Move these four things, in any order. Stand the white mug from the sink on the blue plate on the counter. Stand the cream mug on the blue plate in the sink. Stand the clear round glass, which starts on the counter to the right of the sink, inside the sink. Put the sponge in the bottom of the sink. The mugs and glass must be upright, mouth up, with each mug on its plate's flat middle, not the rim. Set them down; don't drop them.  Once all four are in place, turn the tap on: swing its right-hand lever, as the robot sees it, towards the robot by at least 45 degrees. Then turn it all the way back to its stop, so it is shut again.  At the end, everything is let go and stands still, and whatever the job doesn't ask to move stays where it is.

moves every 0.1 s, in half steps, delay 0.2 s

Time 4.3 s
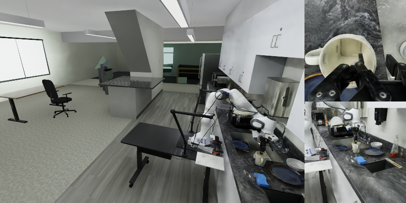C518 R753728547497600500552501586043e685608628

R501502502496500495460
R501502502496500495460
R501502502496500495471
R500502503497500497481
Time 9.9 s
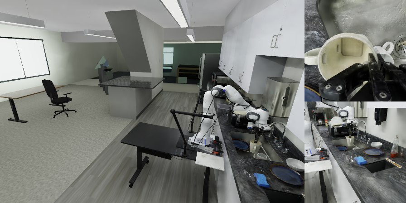C518 R762721585497600499558502582008e673602641

R515494598497506497492
R515494595498506494492
R515494595498506494492
R515494595498506494492
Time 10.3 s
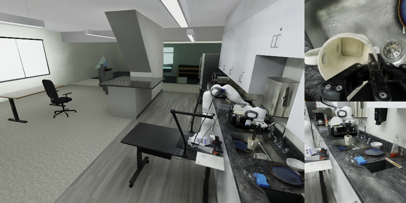C518 R765722599497600499560503580008e671601644

R515494595499506496492
R516496596499506496492
R516498596499506496492
R516500594500506494492
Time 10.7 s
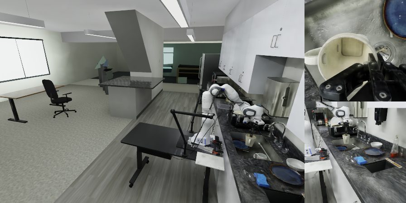C518 R768722613497600498562503578008e670601647

R518506595502506496492
R518514595502506496492
R516520594503508495492
R518532592503508495492
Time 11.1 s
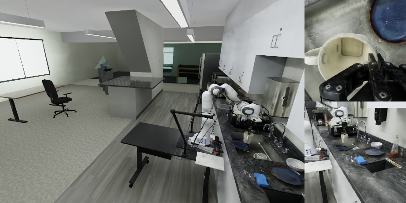C518 R771723626497600497564504577008e670601649

R519544591505508496492
R518552587506508498492
R520562583506508498492
R520568580506508498492
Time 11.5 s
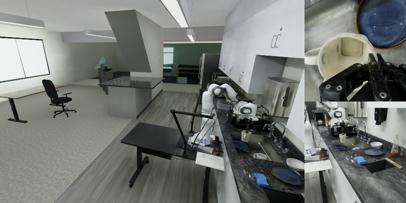C518 R773727639498600496566504575008e673601650

R519570575504508499492
R520572573504508499492
R520574573504508499492
R520572567502506499492
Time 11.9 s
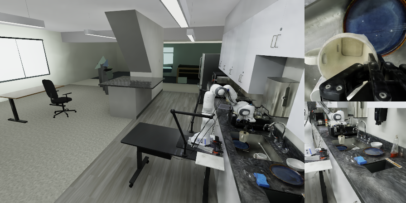C518 R776737650498600498568503573008e680603650

R522572566502506499492
R525566560
R525558555502506499492
R525548545
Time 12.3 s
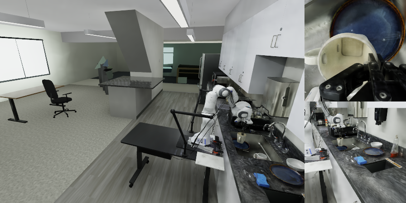C518 R777747660498600498570503571008e689606651

R521534534
R518530524
R516526515
R513526512
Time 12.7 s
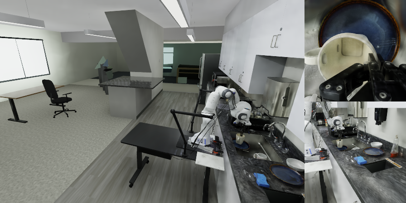C518 R778754665498600498571503570008e695608651

R512524511
R511522509
R511522509
R511522509
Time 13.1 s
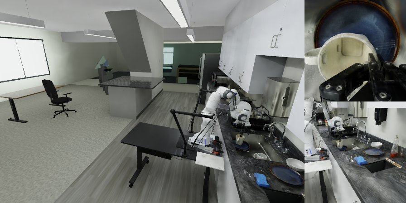C518 R779757666498600498571503570008e698610651

R511518507
R510512505
R511506504
R510502502
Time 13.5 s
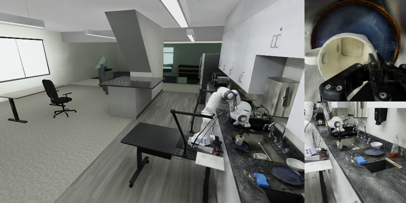C518 R779760667498600498571503570008e700611651

R510502502
R507502502
R507502502
R504502502
R503502500
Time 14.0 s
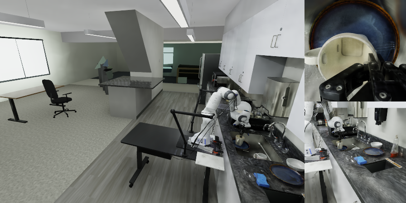C518 R780760667498600498572502570008e701611651

hold
hold
hold
R500502500500502500536
R500502500500502500536
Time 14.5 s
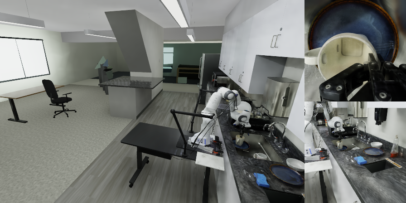C518 R780760667499600498572502570008e701612651

R500504500500500500534
R497504500501500502524
R496504501501500502515
R497502500500500500505
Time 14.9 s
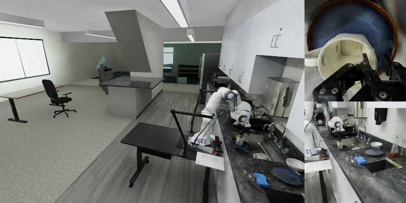C518 R780760667499600499572502569039e701612651

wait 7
R497472500
R497444500
R502416480
R499396462
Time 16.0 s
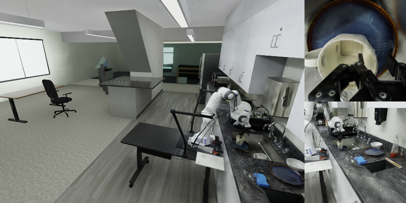C518 R781759667500600499572501569044e700611651

R500414435498500501500
R500442416498498501500
R499472409498498501500
R496492406498498501500
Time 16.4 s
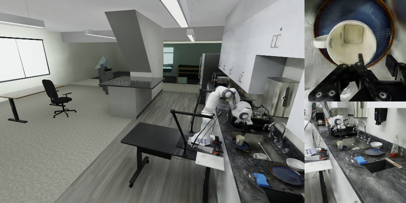C518 R784748660503600496573501569044e694608650

R498498405
R501498408497496500500
R506498408
R512498406497494497500
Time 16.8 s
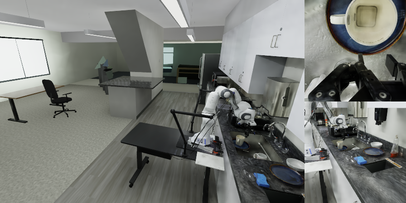C518 R785747645503600495574501568044e692607647

R516500408496494495500
R519500405496494495500
R521504404496496495500
R522504405497496497500
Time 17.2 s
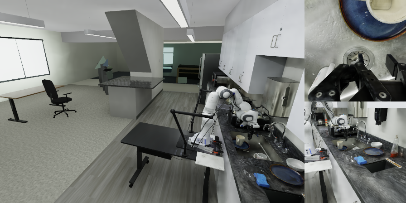C518 R786746631505600493573501568044e692607644

R524506404497494497500
R524506401497494497500
R524506404497494497500
R524508404497494497500
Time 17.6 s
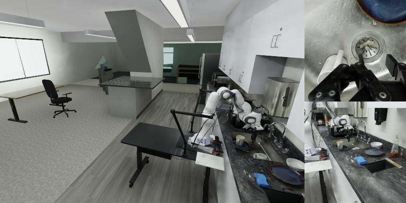C518 R788746617507599491574501568044e694608641

R523508410497494497500
R522510421497494497500
R521510432
R517508455
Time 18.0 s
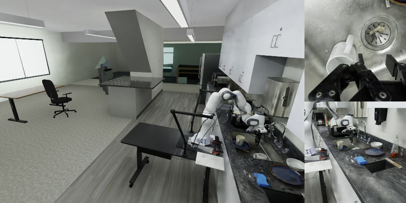C518 R790747604509599490573500568044e696610637

R514510464
R514512470499496498500
R512514471
R511514470
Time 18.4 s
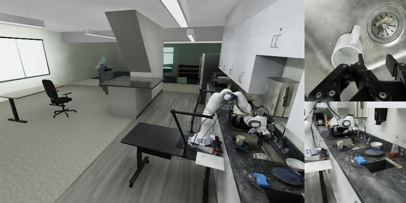C518 R791748598510599489573500568044e698612635

R510512471499496498500
R510512471497494497500
R509510474497494497500
R509510474
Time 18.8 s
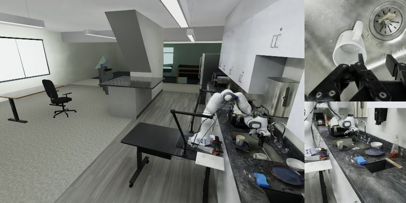C518 R792750595511599488574500568044e700613633

R506508479
R507506484
R505504488
R505502490
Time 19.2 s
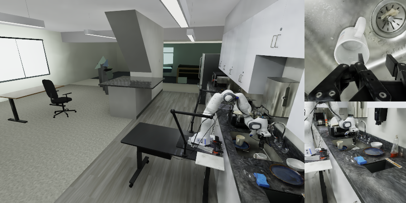C518 R792751593512599488573500568044e701613633

R505500490
R505500490
R504502492
R502502496
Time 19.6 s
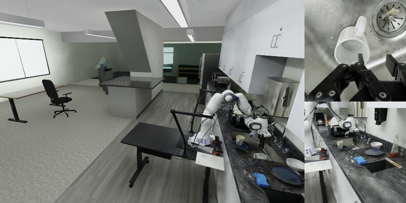C518 R793751592512598487573500569044e701614632

hold
R504500505
R502500506
R501500504
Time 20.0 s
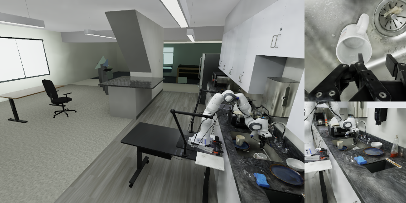C518 R793751591512598487572500570044e701614632

hold
hold
hold
R500514497
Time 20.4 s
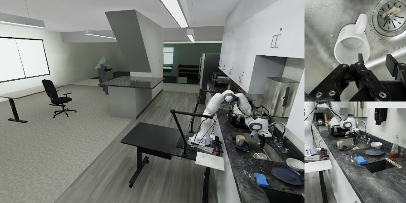C518 R793751591512598488572500570044e702615631

R502530493
R507558489
R513580484
R517588483
R517580483
R517566483
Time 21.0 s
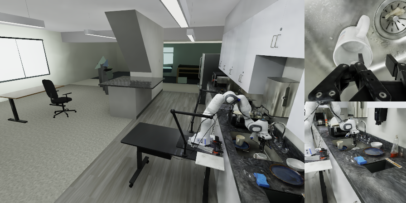C518 R793760591512599489571500570044e706618629

R513540484
R510518487
R507504489496504498460
R505496490496504498460
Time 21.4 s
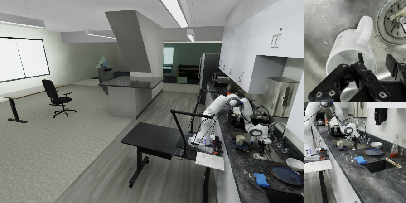C518 R795769590512599489571499570044e711623626

R504494492496504498460
R500496494497502500470
R500498500497502500480
R500500503498502501491
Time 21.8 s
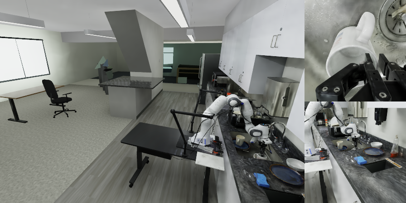C518 R795768588512599488572500570009e712624626

R498500504500502500493
R498500504500500500493
R498500501500500500493
hold
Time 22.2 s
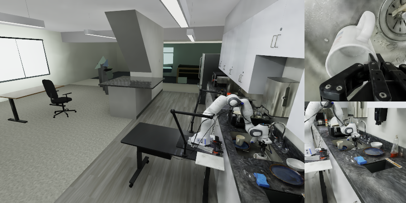C518 R796768588512598487572500569007e712624627

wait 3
R498472501
R498442501
R497394500
R494350502
R490320506
R486354512
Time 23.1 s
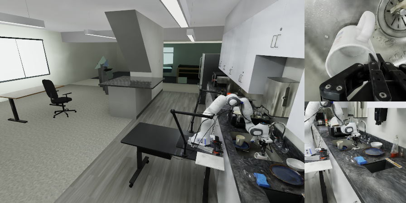C518 R797761587513598486572500569007e709621629

R482354516505498503493
R477356517507498502493
R479344515507496502493
R482348513507496502493
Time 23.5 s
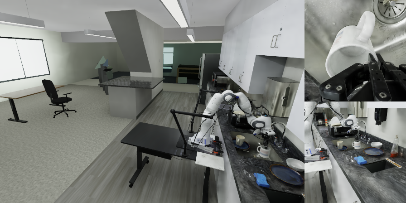C518 R798740587512598484573502568007e698612633

R486358512507496502493
R489402512507496502493
R493442511507494502493
R495474510507494502493
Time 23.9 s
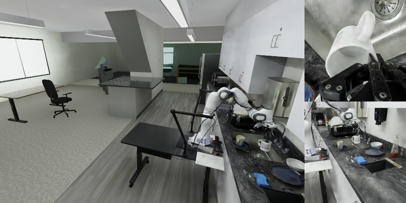C518 R796721587512598484574502568007e690607637

R498488510507494502493
R498490510507496502493
R499490508507496502493
R500488506506496500493
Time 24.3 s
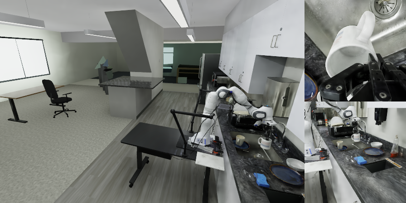C518 R795719588512598485573501568007e687606638

R501486502
R503488500
R501490502
R500496503
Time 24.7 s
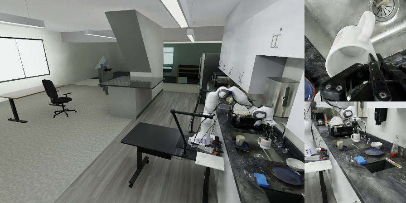C518 R795718588512598487572500569007e687606638

hold
hold
hold
hold
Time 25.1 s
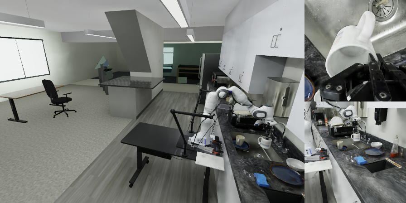C518 R796717588512598488572500570007e687606638

R496502483
R493502467
R490502438
R489502415
R491502403
R496504396
R500508395
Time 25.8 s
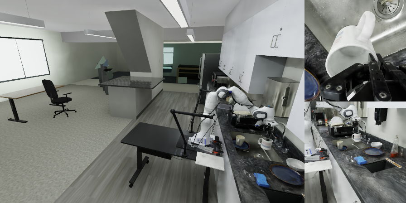C518 R792717579512598487572500569007e687606636

R504510400
R504512400
R504512397
R504512397
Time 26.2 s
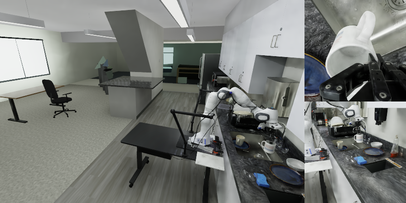C518 R790716565513598487572499569007e688608632

R503512395
R503512392
R503512395
R505512394
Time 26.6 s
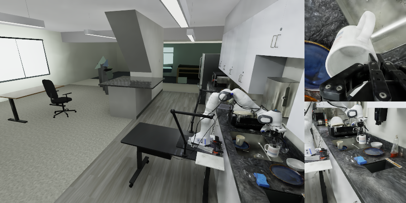C518 R788716551513598488572499569007e691610627

R503512392
R505512394
R505516391
R503520390
